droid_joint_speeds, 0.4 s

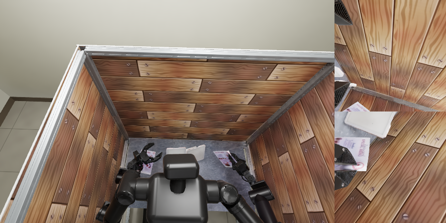R joints 68 -42 -34 -118 -17 -9 17, 298 -422 335, 81 25 -53, 49 -78 39, 9. L joints 29 26 -5 -106 26 -13 -38, 345 114 328, 65 -76 -7, -74 -65 18, 98. Camera -107 47 1630, 51 1 -86, 3 -100 1

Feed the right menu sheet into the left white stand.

[0.00, 0.04, 0.00, -0.16, 0.00, -0.10, -0.01, 1.00, -0.15, 0.05, -0.02, 0.13, 0.09, -0.10, -0.26, 0.04]
